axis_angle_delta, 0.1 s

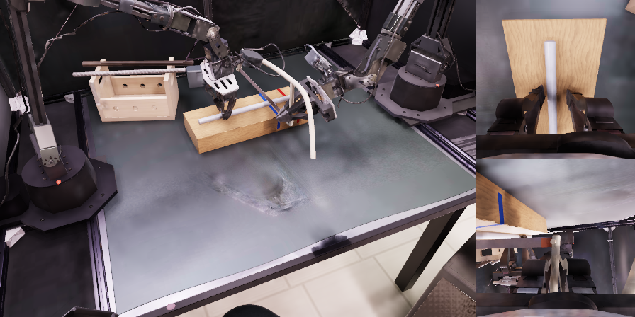R -21 -32 98, 11 94 -32, -99 15 9, 1. L 95 73 65, 0 -11 -99, 100 3 0, 29. Camera -619 305 596, 68 -26 -68, -36 -93 -1

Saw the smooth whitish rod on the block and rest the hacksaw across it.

right position: -0.1 -0.5 -0.5; rotation: -0.62 -0.34 0.70 1.9; gripper: 0.0
left position: -0.2 2.2 5.1; rotation: -1.00 0.03 0.01 1.6; gripper: 3.0
